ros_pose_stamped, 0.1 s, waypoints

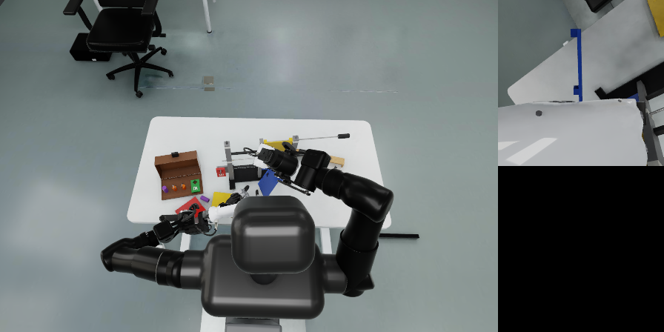R 367 -38 306, -13 -31 -94, 52 78 -33, 3, tips -54 125 195, -56 168 188, -64 128 153, -84 130 144, -104 131 134. L 279 34 323, 78 -60 -17, -53 -78 33, 32, tips 39 124 192, 44 184 195, 56 130 159, 76 134 150, 96 137 141. Camera -93 30 1190, 47 2 -88, 3 -100 -1
right_pose: {position: {x: 0.3673, y: -0.0377, z: 0.3057}, orientation: {x: -0.281, y: -0.944, z: 0.172, w: 0.017}}
right_gripper: {position: 0.0027}
right_thumb: {thumb_x: -0.0541, thumb_y: 0.1251, thumb_z: 0.1947}
right_index: {index_x: -0.0562, index_y: 0.1677, index_z: 0.1879}
right_middle: {middle_x: -0.0635, middle_y: 0.1283, middle_z: 0.1526}
right_ring: {ring_x: -0.0840, ring_y: 0.1305, ring_z: 0.1443}
right_little: {little_x: -0.1035, little_y: 0.1309, little_z: 0.1339}
left_pose: {position: {x: 0.2788, y: 0.0336, z: 0.3233}, orientation: {x: 0.754, y: -0.120, z: 0.566, w: 0.310}}
left_gripper: {position: 0.0322}
left_thumb: {thumb_x: 0.0385, thumb_y: 0.1245, thumb_z: 0.1922}
left_index: {index_x: 0.0436, index_y: 0.1836, index_z: 0.1945}
left_middle: {middle_x: 0.0556, middle_y: 0.1304, middle_z: 0.1590}
left_ring: {ring_x: 0.0757, ring_y: 0.1343, ring_z: 0.1500}
left_little: {little_x: 0.0956, little_y: 0.1375, little_z: 0.1410}

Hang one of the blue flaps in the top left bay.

right_pose: {position: {x: 0.3686, y: -0.0373, z: 0.3067}, orientation: {x: -0.280, y: -0.944, z: 0.172, w: 0.014}}
right_gripper: {position: 0.0000}
left_pose: {position: {x: 0.2859, y: 0.0236, z: 0.3209}, orientation: {x: 0.755, y: -0.119, z: 0.566, w: 0.310}}
left_gripper: {position: 0.0369}
left_thumb: {thumb_x: 0.0385, thumb_y: 0.1255, thumb_z: 0.1919}
left_index: {index_x: 0.0438, index_y: 0.1828, index_z: 0.1947}
